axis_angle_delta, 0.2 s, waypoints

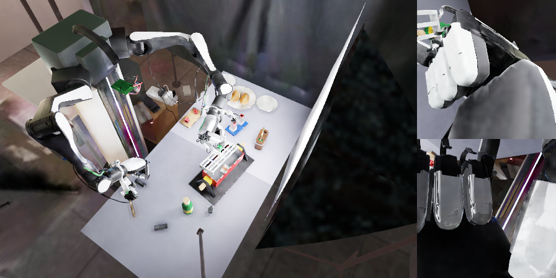R 261 -256 50, -18 1 -98, -8 -100 0, 48, tips 32 106 74, 34 32 79, 22 74 4, 40 70 -7, 51 71 -24. L 540 -10 204, 18 -18 -97, -16 -97 16, 15, tips 36 -90 80, 36 -47 81, 20 -70 21, 33 -71 6, 48 -69 -7. Camera 799 -554 1161, -28 49 -83, 87 50 0

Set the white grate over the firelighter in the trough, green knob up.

right position: 0.0 0.0 0.0; gripper: 5.5; thumb: 0.0 -0.1 0.0; index: 0.0 0.0 0.0
left position: 1.5 0.3 -0.4; rotation: 0.79 0.44 -0.43 4.5; gripper: 0.0
